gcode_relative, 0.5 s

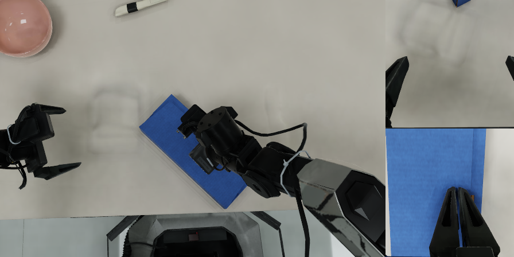R 338 -26 67, 38 36 -85, 68 -73 -1, 0. L 349 244 128, 18 -68 -71, -97 -26 0, 105. Camera 202 5 909, 19 -1 -98, -7 -100 0

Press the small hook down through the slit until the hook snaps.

T1 G91 G1 X0.3 Y-3.1 Z28.1 A-0.1 B0.1 C0.1 S0.0
T2 G91 G1 X0.0 Y0.0 Z0.0 A0.0 B0.0 C0.0 S106.0
